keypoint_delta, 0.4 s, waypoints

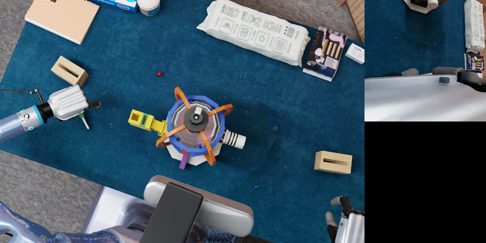R 373 1079 -40, -35 76 55, 29 -47 83, 20, tips -23 86 132, -28 124 131, -29 84 76, -47 87 73, -63 88 64. L -300 1276 246, 25 94 -21, 90 -15 41, 73, tips 33 63 138, 38 154 134, 36 85 76, 53 87 71, 71 91 66. Camera 1363, 0 99 17, 100 0 0

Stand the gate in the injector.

R500500500499502495502497505t500500500i500500500 L456538497513493537515506509t500500500i500500500
